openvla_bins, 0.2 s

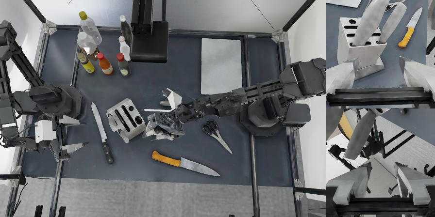R -48 98 788, -75 48 46, 64 31 71, 37. L -269 86 764, 84 -6 53, 21 95 -24, 61. Camera 1037, 0 -26 -96

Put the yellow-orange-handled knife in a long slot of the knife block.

132 129 128 138 121 116 148 128 128 128 128 128 128 254
